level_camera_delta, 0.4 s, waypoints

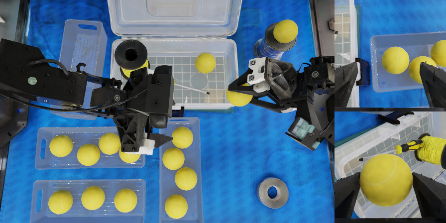R 158 521 148, -68 73 4, -71 -67 21, 52. L 6 507 87, 67 73 -8, -8 -4 -100, 62. Camera 678, 0 98 20, 100 0 0

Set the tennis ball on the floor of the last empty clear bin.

R410477488515481514494 L535486547503490485501
